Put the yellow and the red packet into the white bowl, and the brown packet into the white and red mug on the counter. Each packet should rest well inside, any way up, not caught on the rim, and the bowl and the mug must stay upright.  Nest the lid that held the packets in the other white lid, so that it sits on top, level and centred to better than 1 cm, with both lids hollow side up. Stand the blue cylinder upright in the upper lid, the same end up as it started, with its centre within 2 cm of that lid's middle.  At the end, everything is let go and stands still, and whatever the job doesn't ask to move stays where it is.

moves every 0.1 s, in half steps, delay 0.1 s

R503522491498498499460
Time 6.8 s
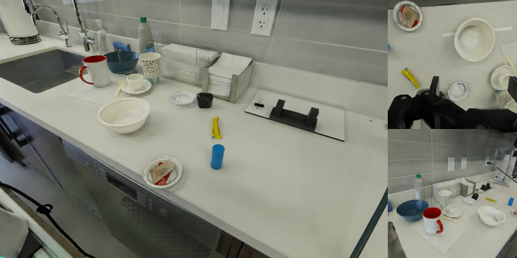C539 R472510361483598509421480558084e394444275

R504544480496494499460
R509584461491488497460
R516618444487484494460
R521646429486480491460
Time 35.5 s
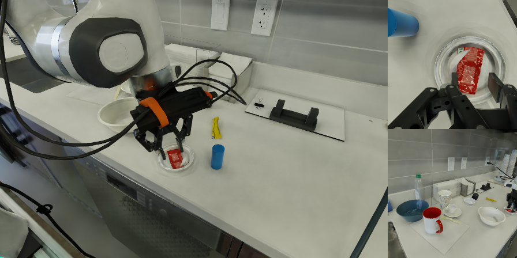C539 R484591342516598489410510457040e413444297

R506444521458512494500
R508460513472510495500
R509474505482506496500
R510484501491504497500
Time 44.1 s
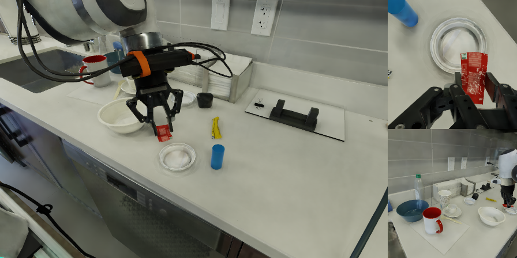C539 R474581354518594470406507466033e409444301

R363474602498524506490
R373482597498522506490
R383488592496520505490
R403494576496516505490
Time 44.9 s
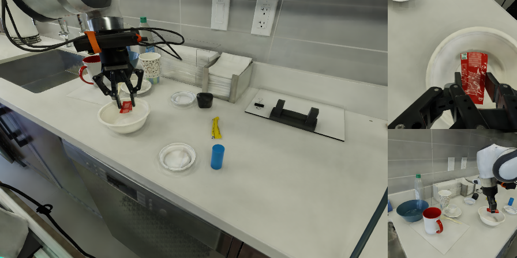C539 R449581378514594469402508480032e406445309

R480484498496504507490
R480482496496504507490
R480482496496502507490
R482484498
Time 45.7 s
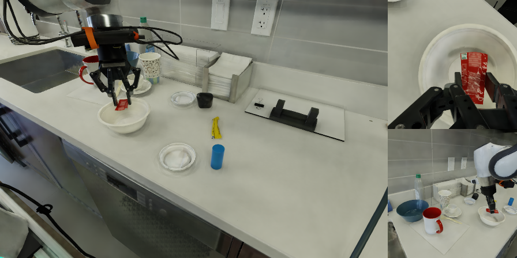C539 R446579378510593466402504482032e406445310

R502496494
R499498496
hold
R497502497
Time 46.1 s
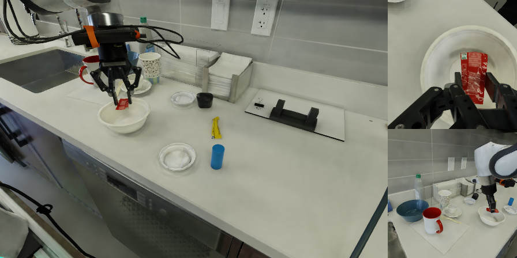C539 R446578378510594466402504481032e406445309

R497504497
R497504497
hold
hold
hold
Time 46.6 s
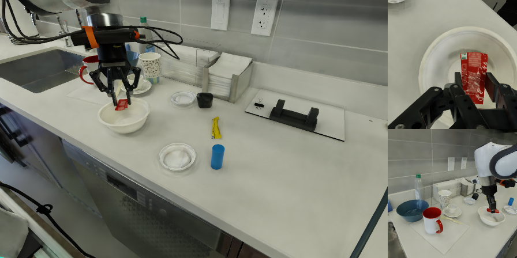C539 R446579377510593466402504481032e406445310

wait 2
R503524505
R506548506
R506576506
R507598504
R508594503
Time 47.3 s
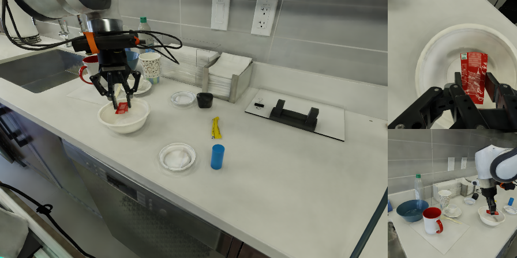C539 R445584377510594467402503481032e407446312

R506582500
R509554503
R511532504
R513518506
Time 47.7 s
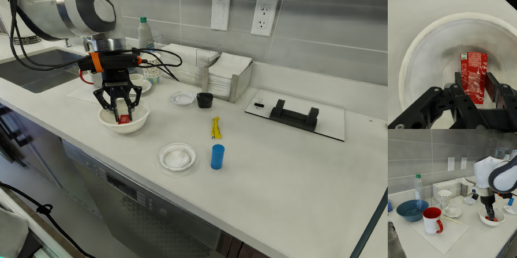C539 R445593376508594467402502481032e409448318

R515512507500502494490
R515510507500502494490
R515510507
R513510504
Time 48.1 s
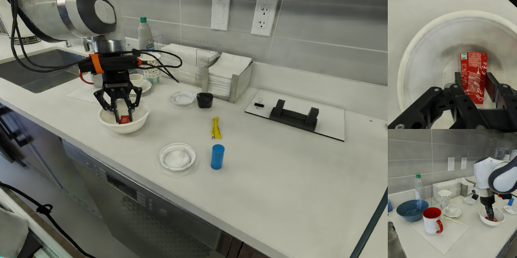C539 R445594377509594467402503482032e409448319

R511510504
R509506503
R507502504
R505500504
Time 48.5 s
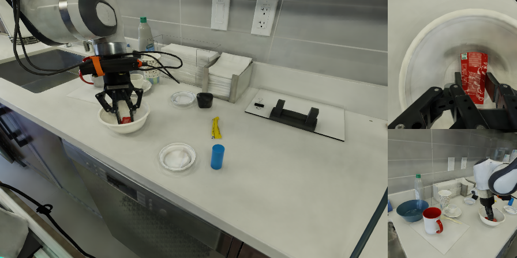C539 R446595377511594467402505482032e410449320

R503498503
hold
hold
hold
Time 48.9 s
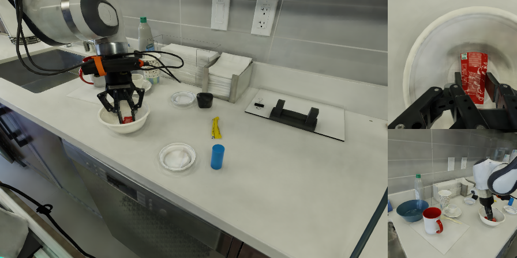C539 R447595378511594467402505482032e410449320

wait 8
R499498497500500500514
R499498497500500500510
R499474497500500500510
R499450497
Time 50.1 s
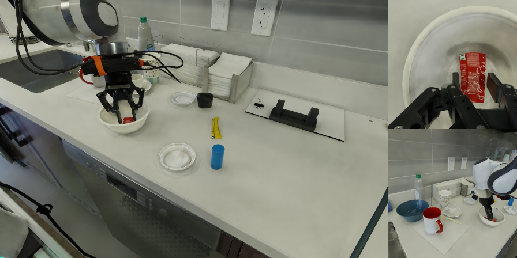C539 R447595377511594467402505482043e409448319

R511408497
R525372500
R569374502511504504500
R609392500519508506500
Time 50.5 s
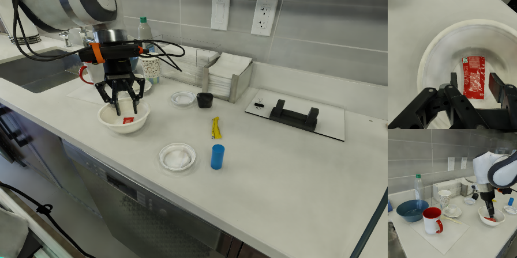C539 R450582378512593466402506483042e409446314

R644434497525512508500
R662468494526516511500
R666492500526516511500
R669504511527514509500
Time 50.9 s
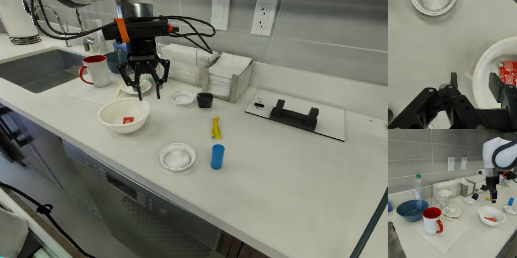C539 R476572375507597478400506492042e412446309

R670512520528514509500
R675516526529514507500
R672528527529514507500
R668536526527514507500
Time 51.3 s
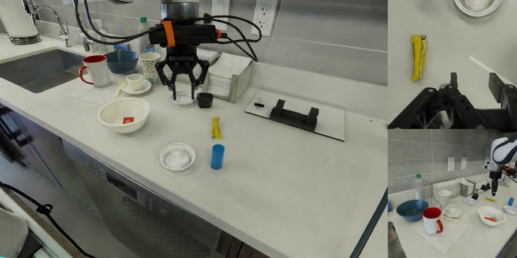C539 R500573375502599490400502501042e420449314

R631554524522510505500
R595568525518508504500
R555558524512504502500
R528540524510500501500
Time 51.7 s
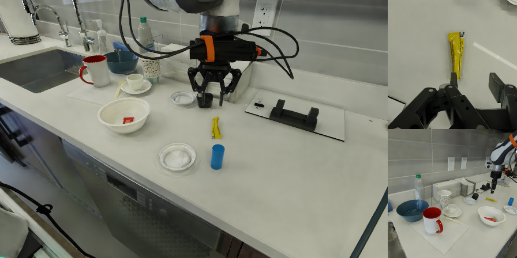C539 R513580375500600496400500506042e427453320

R515520524508500501500
R510508522508500501500
R508502520509500499500
R507504517508500501500
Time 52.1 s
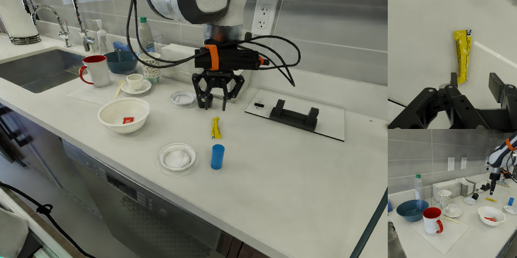C539 R514581376500600497400500506042e429455322

R506506513506498500500
R506506506
R505506504
R502504501
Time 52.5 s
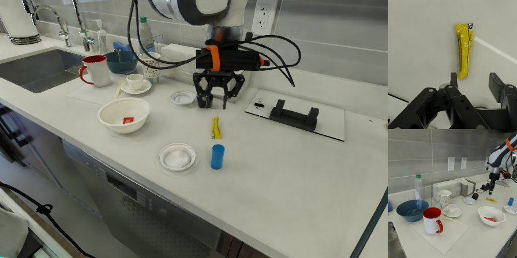C539 R515581378500600500400500505042e429455322

hold
hold
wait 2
R505520504500498500495
R510540509500496500495
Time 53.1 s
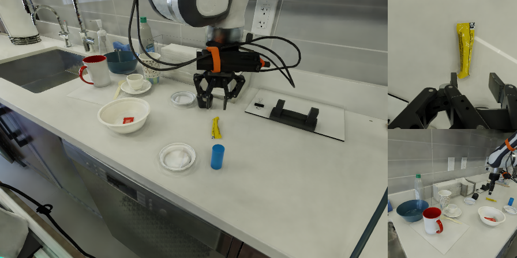C539 R515582378500600500400500505039e430456323

R510564509
R510580508
R506572502
R503556499
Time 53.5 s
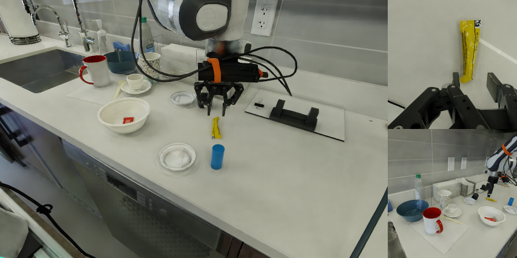C539 R516591379500600500400500504037e433459325

R501536498
R500522500
R500510500
R500504500
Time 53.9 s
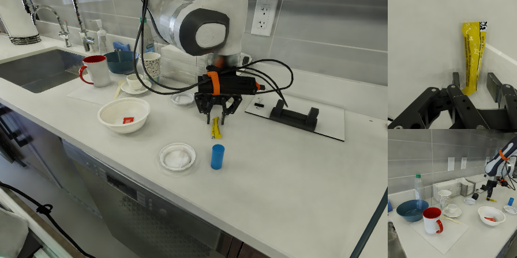C539 R516596379500600500400500504037e435461328

hold
hold
hold
R500500500500500500463
R498500499500500500463
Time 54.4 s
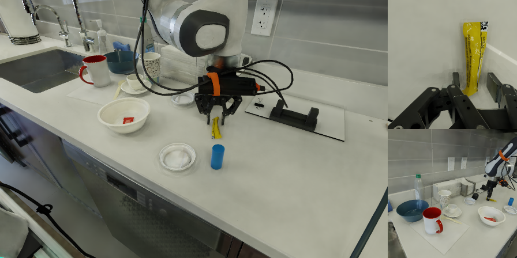C539 R516596379500600500400500504035e435461328

R498500499500500500465
R498500499500500500475
R500500500500500500481
R500500500500500500481
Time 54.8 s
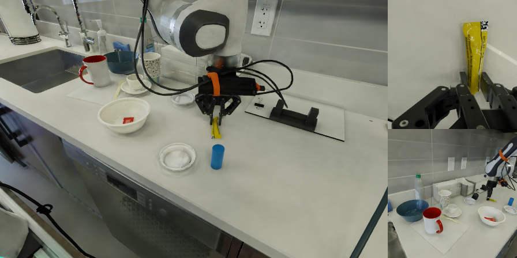C539 R516596379500600500400500504019e434460327

R500500500500500500481
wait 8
R492478497
R484456497
R447426493500504500490
R411402490500508500490
R363396488497516501490
R330398486495522503490
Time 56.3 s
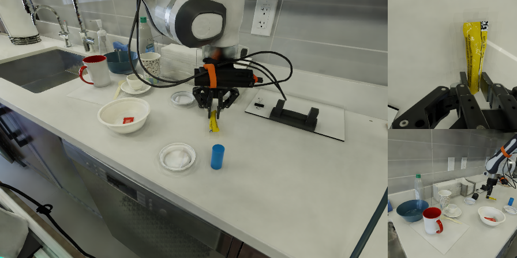C539 R510588381501600502400501506019e429456323

R307422485495528503490
R298446482495534503490
R296468479496538501490
R298484480496540501490
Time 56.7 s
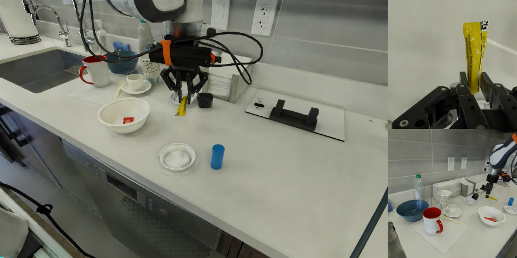C539 R484579384499600501402499520019e417448313

R311492484497534497490
R323496486497530495490
R355498486499524496490
R385498485499522496490
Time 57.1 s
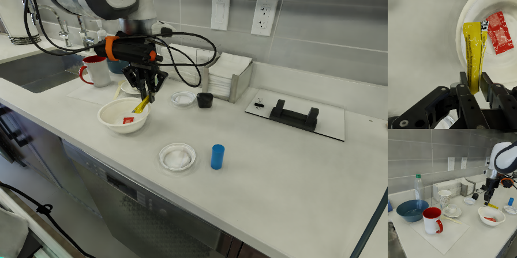C539 R457580385498600500406498534019e409444305

R432496482499516496490
R466492481499510496490
R489492482499506496490
R497492484499504496490
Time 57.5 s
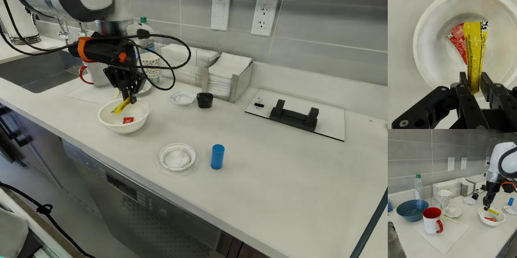C539 R449580385498600500408498539019e405444302

R497492484499504496490
R497492484499504496490
R496492486
R497494491
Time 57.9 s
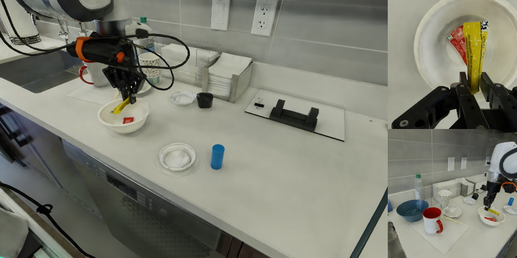C539 R449580384499600499409500541019e405443300

R497496495
hold
hold
hold
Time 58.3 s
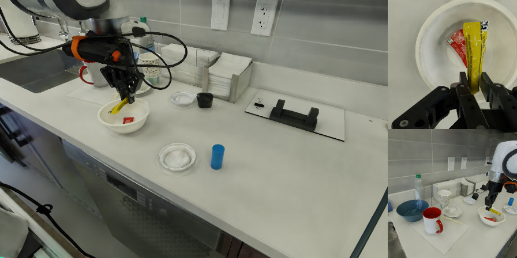C539 R448579383500600500409500541019e404443299

R503502503
R503502503
R501502503
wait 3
R501502503
R504524506
R506544508
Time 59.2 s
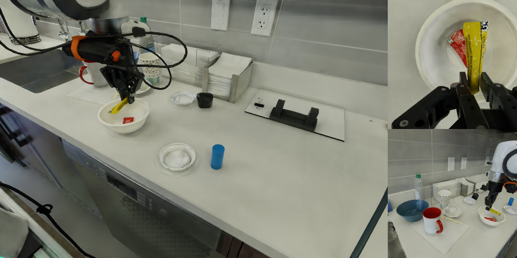C539 R449579383500600500409500541019e405443300

R504568508
R501584503
R498578499
R495566496
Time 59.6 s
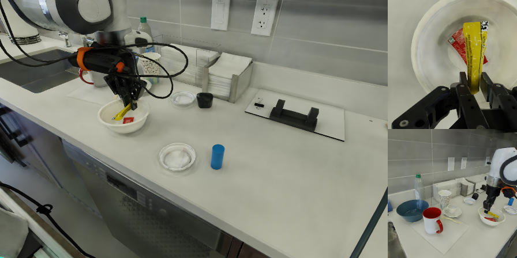C539 R449588384501600500409501541019e407444306

R495542496
R494520498
R496508501
R496502501
